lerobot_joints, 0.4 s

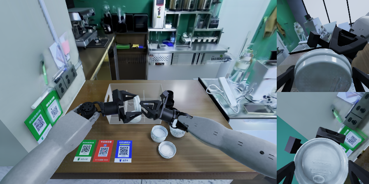R joints -53 -40 73 89 -117 -13 41, 619 47 232, 18 93 33, 60 16 -79, 80. L joints 30 40 -32 -96 36 -3 50, 619 62 236, 20 -98 0, -93 -19 -32, 88. Torso joints -91. Base. Camera 155 60 635, 81 0 -58, 0 -100 0
{"right_j1.pos": -52.8, "right_j2.pos": -40.2, "right_j3.pos": 72.7, "right_j4.pos": 88.8, "right_j5.pos": -116.8, "right_j6.pos": -12.5, "right_j7.pos": 41.1, "right_grip.pos": 89, "left_j1.pos": 30.0, "left_j2.pos": 39.9, "left_j3.pos": -32.2, "left_j4.pos": -95.5, "left_j5.pos": 36.3, "left_j6.pos": -3.3, "left_j7.pos": 50.5, "left_grip.pos": 98, "t1.pos": -91.3, "forward.pos": 0.0, "left.pos": 0.0, "turn_left.pos": 0.0}

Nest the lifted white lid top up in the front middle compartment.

{"right_j1.pos": -53.0, "right_j2.pos": -40.4, "right_j3.pos": 72.7, "right_j4.pos": 89.0, "right_j5.pos": -116.7, "right_j6.pos": -12.8, "right_j7.pos": 40.8, "right_grip.pos": 84, "left_j1.pos": 30.1, "left_j2.pos": 39.9, "left_j3.pos": -32.2, "left_j4.pos": -95.6, "left_j5.pos": 36.3, "left_j6.pos": -3.1, "left_j7.pos": 50.5, "left_grip.pos": 82, "t1.pos": -91.3, "forward.pos": 0.0, "left.pos": 0.0, "turn_left.pos": 0.0}
